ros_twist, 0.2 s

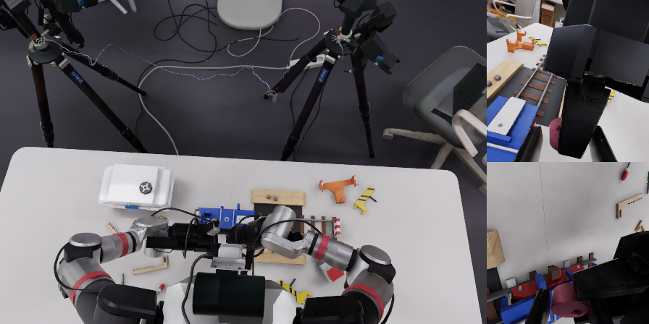R 248 13 135, -2 53 -85, 3 85 53, 34. L 247 33 132, 4 -95 -31, -96 -13 25, 43. Camera 46 -34 1358, 37 2 -93, 5 -100 -1

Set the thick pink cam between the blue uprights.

right_twist: {linear: {x: 0.000, y: 0.000, z: 0.000}, angular: {x: 0.00, y: 0.00, z: 0.00}}
right_gripper: {position: 0.000}
left_twist: {linear: {x: 0.001, y: -0.005, z: -0.001}, angular: {x: 0.00, y: 0.01, z: 0.01}}
left_gripper: {position: 0.000}
